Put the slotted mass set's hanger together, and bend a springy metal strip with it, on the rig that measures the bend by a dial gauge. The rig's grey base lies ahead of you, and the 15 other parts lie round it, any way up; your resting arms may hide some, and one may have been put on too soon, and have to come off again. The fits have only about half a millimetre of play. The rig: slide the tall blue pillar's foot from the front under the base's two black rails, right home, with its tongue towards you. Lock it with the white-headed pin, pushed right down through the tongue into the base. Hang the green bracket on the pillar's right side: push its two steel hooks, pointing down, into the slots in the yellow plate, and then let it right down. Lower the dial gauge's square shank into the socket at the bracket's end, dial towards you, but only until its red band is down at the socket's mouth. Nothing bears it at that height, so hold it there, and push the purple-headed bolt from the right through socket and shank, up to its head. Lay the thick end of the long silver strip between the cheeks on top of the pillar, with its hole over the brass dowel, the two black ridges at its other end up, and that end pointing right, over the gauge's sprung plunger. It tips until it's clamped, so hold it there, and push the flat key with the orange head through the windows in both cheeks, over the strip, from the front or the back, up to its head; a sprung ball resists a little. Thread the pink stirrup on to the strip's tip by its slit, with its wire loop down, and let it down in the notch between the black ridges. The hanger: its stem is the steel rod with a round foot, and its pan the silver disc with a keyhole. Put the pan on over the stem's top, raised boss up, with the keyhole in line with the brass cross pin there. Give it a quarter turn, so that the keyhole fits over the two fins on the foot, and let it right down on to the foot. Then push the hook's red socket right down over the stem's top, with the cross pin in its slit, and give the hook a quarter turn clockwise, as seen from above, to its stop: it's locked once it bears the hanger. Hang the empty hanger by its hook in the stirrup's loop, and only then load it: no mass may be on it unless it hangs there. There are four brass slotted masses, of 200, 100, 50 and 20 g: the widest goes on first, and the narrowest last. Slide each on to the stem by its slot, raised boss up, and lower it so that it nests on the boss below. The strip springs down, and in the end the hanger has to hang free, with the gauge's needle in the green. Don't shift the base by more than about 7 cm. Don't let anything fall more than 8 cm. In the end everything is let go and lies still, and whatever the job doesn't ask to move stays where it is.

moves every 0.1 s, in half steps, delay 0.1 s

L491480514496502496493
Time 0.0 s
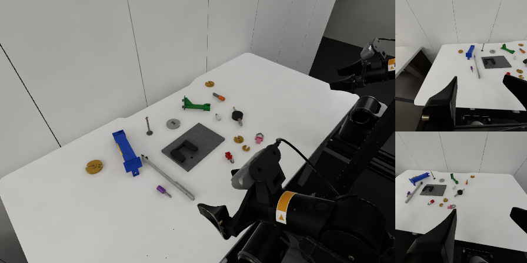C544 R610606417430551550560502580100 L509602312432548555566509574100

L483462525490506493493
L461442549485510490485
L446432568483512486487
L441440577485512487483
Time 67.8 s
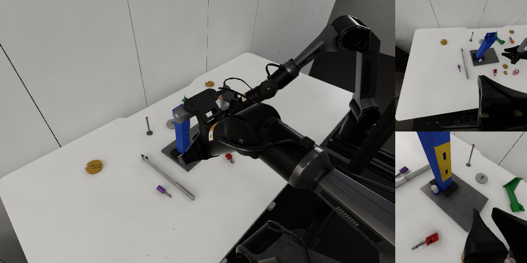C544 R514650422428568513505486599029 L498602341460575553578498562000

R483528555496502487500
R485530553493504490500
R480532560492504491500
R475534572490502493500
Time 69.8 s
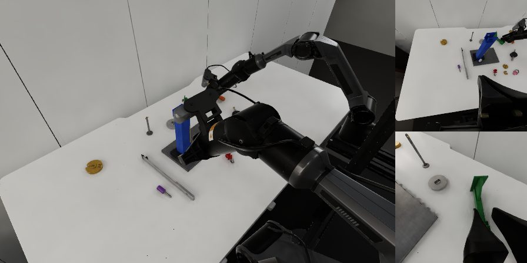C544 R502663463428569508511500599029 L498602341460575553578498562000

R490516501
R489518497
R490518496
R492512497
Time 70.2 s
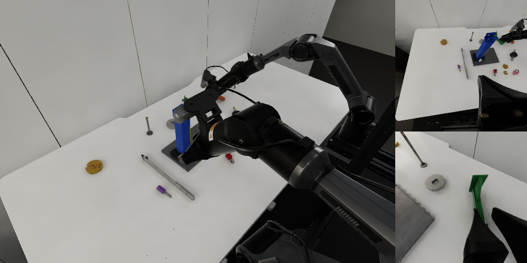C544 R501665464428569508511500599029 L498602341460575553578498562000

R496508499
R496504499
R496504499
R496504499
R497504497
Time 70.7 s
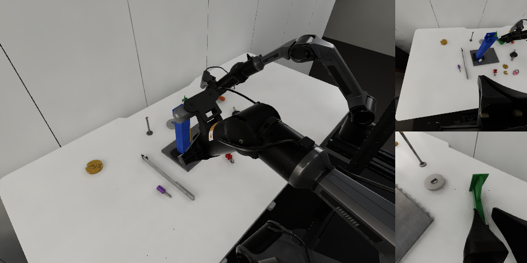C544 R500665464428569508511500599029 L498602341460575553578498562000

R499506496
R500504497
hold
hold
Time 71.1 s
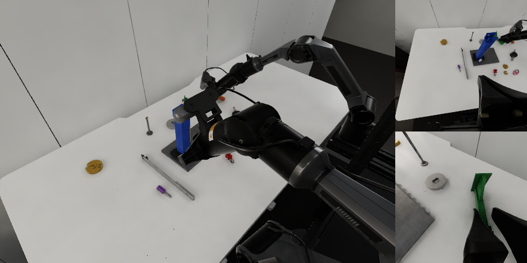C544 R500666463428569506509501600029 L498602341460575553578498562000

hold
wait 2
R489510503
R482518504
R479522504
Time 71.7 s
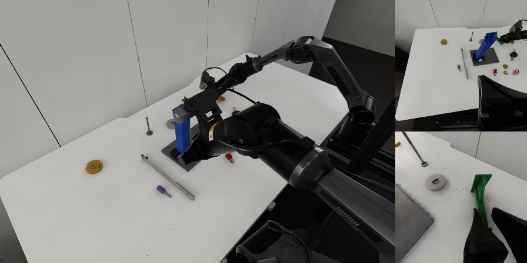C544 R498666464427569506510501600029 L498602341460575553578498562000

R484522501
R486518497
R486514494
R485512493
